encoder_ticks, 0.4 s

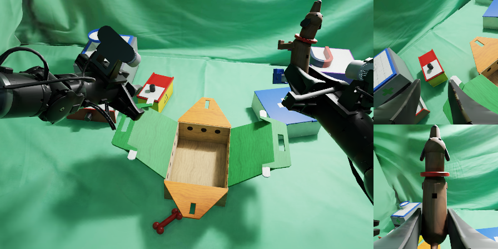R joints 20 76 -24 -8 -54 21, 338 -140 268, 89 46 9, 46 -84 -29, 30. L joints -16 81 -42 24 -9 5, 390 168 178, 82 -33 -47, -52 -78 -36, 34. Camera -130 16 575, 72 5 -69, 10 -99 4
2277,2912,1779,1956,1430,2287,30,1862,2973,1568,2320,1947,2101,34

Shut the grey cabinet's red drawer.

2277,2912,1779,1956,1430,2287,0,1968,3084,1477,2212,2161,1995,29
